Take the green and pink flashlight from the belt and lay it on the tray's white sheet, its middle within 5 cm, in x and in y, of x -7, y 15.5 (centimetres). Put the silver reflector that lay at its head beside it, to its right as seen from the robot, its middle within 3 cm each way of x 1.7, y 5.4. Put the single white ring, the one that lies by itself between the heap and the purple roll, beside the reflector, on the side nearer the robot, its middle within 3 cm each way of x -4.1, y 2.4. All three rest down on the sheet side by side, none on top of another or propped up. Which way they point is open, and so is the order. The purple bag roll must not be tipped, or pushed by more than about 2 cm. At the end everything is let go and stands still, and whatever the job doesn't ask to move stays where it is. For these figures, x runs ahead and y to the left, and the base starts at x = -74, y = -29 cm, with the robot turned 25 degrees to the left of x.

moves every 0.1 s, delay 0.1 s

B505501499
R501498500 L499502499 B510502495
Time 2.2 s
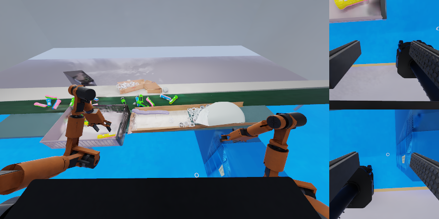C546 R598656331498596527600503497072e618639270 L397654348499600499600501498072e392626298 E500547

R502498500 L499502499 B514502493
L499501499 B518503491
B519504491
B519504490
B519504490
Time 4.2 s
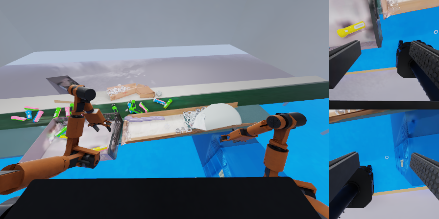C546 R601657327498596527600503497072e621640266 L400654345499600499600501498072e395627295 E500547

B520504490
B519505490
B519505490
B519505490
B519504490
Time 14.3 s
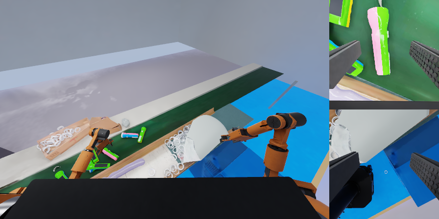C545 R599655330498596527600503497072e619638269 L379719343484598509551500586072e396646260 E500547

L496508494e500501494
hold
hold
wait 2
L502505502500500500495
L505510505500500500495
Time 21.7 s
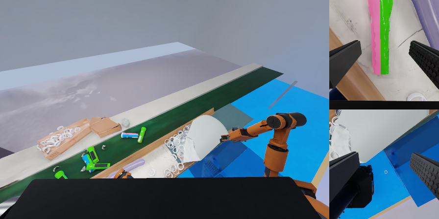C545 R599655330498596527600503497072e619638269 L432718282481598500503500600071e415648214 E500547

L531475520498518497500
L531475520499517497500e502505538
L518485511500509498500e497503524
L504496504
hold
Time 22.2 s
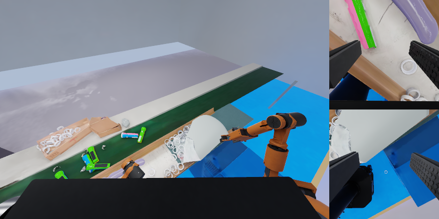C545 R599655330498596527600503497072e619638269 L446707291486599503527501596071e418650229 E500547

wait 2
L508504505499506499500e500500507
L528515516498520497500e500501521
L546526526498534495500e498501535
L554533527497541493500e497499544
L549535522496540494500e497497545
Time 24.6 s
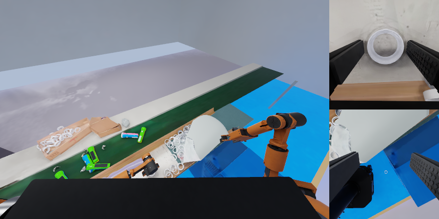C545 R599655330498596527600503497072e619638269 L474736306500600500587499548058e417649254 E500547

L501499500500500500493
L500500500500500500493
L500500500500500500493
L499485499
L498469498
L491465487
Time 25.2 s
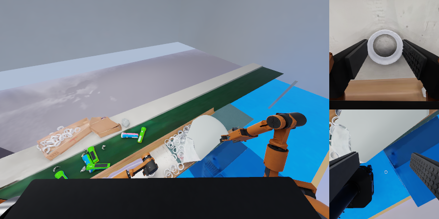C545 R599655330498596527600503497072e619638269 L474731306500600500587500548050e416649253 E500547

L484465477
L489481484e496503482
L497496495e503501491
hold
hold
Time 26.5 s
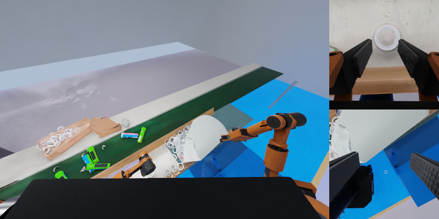C545 R599655330498596527600503497072e619638269 L471723303500600500588500548041e415649251 E500547

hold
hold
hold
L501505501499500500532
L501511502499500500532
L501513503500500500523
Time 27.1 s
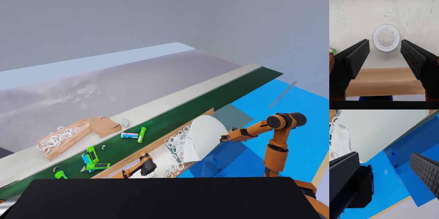C545 R599655330498596527600503497072e619638269 L472725303500600500588500548058e415649252 E500547

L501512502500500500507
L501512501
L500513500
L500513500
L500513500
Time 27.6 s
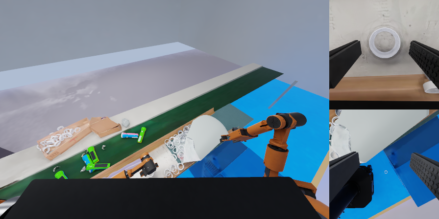C545 R599655330498596527600503497072e619638269 L472732304500600500587500548071e415649253 E500547

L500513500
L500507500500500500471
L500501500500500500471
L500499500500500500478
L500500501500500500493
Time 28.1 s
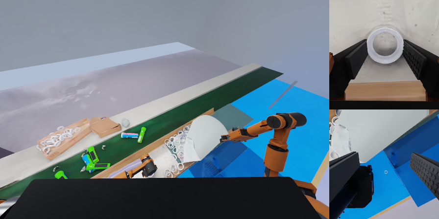C545 R599655330498596527600503497072e619638269 L472736304500600499587500548050e415649252 E500547

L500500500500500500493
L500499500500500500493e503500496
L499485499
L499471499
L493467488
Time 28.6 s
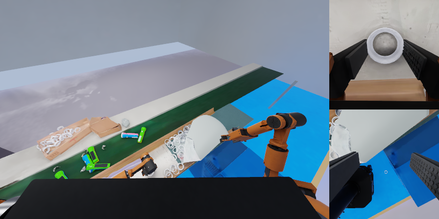C545 R599655330498596527600503497072e619638269 L472731305500600500587500549050e415649252 E500547

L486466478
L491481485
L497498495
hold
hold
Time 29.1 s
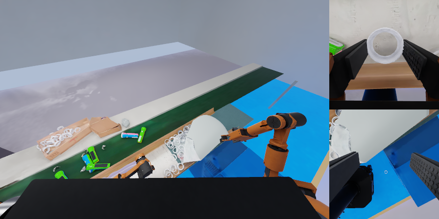C545 R599655330498596527600503497072e619638269 L468721299500600500587500548050e412650246 E500547

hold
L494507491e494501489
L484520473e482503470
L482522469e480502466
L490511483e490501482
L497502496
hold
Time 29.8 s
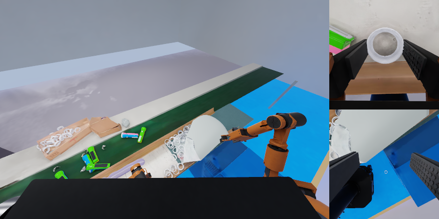C545 R599655330498596527600503497072e619638269 L463728289500600499587501549050e407651237 E500547

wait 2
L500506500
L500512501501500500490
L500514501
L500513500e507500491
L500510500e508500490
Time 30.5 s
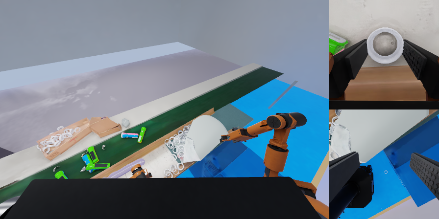C545 R599655330498596527600503497072e619638269 L463732291500600501588499548050e407651237 E500547

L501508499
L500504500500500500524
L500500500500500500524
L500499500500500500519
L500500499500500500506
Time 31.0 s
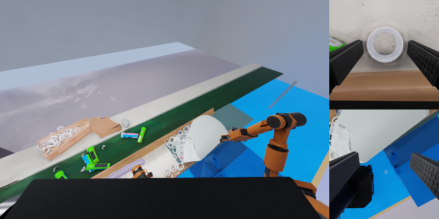C545 R599655330498596527600503497072e619638269 L463735291500600501587500549069e409651235 E500547

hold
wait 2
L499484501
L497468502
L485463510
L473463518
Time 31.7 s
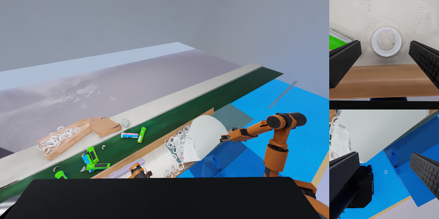C545 R599655330498596527600503497072e619638269 L461727291500600500587500549071e408651235 E500547

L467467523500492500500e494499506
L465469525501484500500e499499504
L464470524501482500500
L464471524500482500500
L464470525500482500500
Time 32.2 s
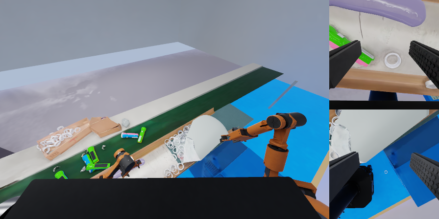C545 R599655330498596527600503497072e619638269 L443709303500600501575500566071e406651240 E500547

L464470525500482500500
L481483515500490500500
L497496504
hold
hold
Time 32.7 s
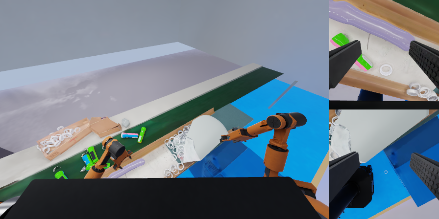C545 R599655330498596527600503497072e619638269 L432700312500600501560499580071e406650247 E500547

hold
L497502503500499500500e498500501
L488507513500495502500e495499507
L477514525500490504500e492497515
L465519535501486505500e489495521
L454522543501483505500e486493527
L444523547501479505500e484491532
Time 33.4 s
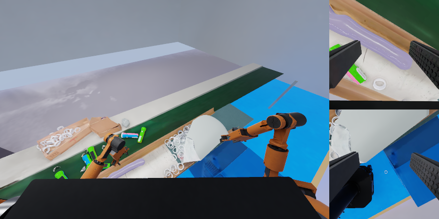C545 R599655330498596527600503497072e619638269 L420707322494600500546503589071e402648253 E500547

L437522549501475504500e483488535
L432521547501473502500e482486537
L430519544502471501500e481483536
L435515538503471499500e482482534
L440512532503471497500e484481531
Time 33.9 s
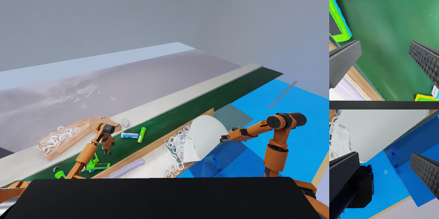C545 R599655330498596527600503497072e619638269 L385720346490599497497503600071e393642271 E500547

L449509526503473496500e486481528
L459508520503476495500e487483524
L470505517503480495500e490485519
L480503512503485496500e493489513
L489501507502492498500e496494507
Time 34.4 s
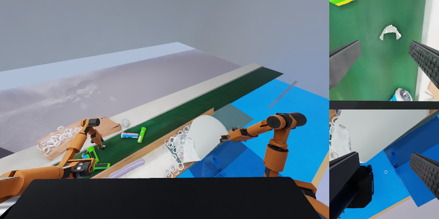C545 R599655330498596527600503497072e619638269 L362725357499600499454500589071e386633284 E500547

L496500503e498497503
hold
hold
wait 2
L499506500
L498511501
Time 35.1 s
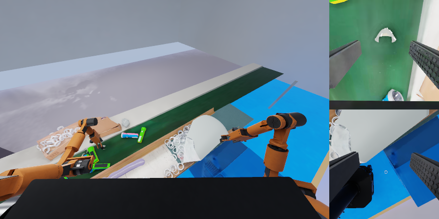C545 R599655330498596527600503497072e619638269 L361726358501600500449500586071e385632286 E500547

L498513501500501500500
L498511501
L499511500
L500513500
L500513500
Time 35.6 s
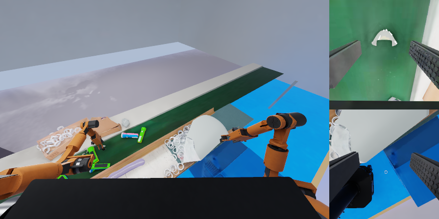C545 R599655330498596527600503497072e619638269 L360733358501600500449500586071e384630287 E500547

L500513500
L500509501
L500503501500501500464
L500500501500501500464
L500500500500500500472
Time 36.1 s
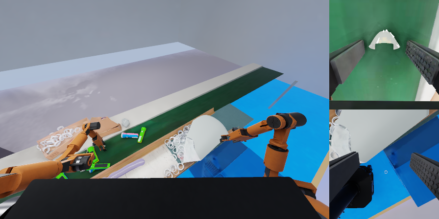C545 R599655330498596527600503497072e619638269 L360738358501600500450500587054e384629289 E500547

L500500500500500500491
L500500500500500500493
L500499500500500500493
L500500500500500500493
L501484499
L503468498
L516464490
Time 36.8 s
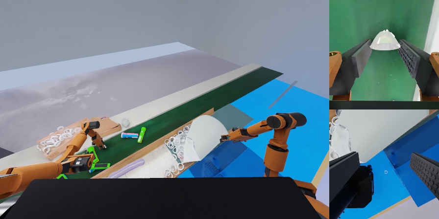C545 R599655330498596527600503497072e619638269 L360732359501600500450500587043e385631287 E500547

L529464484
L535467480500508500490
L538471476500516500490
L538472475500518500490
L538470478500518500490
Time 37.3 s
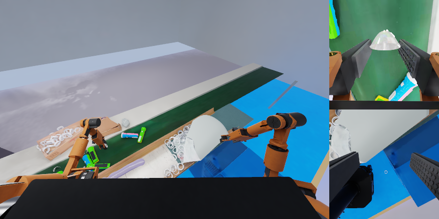C545 R599655330498596527600503497072e619638269 L376714350500600501464499593043e393640275 E500547

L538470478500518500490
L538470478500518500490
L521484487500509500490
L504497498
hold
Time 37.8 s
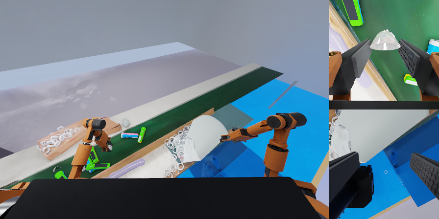C545 R599655330498596527600503497072e619638269 L393701340501600501490499599043e399644267 E500547

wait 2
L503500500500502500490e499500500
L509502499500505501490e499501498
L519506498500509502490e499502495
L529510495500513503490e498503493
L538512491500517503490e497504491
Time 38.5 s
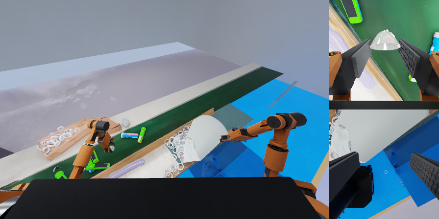C545 R599655330498596527600503497072e619638269 L398703339498600501500499600043e398644266 E500547

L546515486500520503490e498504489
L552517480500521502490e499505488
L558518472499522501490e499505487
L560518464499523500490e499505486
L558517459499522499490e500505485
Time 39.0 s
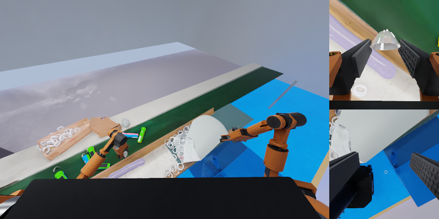C545 R599655330498596527600503497072e619638269 L426712329495600502538500592043e398647260 E500547

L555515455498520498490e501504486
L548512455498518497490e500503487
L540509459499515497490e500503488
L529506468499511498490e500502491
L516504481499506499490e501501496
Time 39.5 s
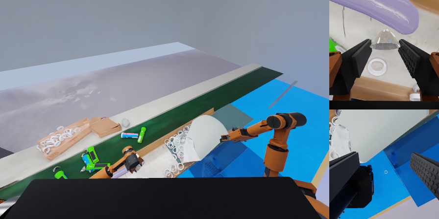C545 R599655330498596527600503497072e619638269 L452719307499600501567500574043e398649254 E500547

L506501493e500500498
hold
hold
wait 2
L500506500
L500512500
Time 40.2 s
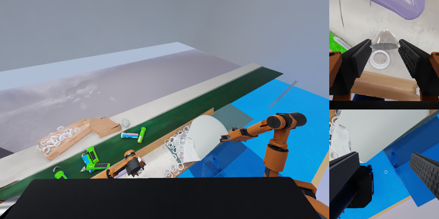C545 R599655330498596527600503497072e619638269 L455720303500600500569500572043e398649252 E500547

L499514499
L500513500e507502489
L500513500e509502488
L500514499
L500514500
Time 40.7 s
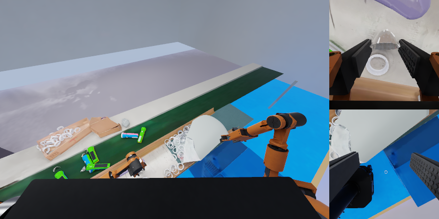C545 R599655330498596527600503497072e619638269 L455727304500600501569499572043e400650249 E500547

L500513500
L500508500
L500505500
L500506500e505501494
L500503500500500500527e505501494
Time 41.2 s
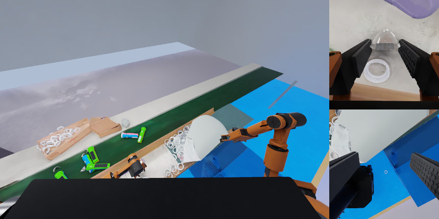C545 R599655330498596527600503497072e619638269 L455732304500600501569499572043e400650249 E500547

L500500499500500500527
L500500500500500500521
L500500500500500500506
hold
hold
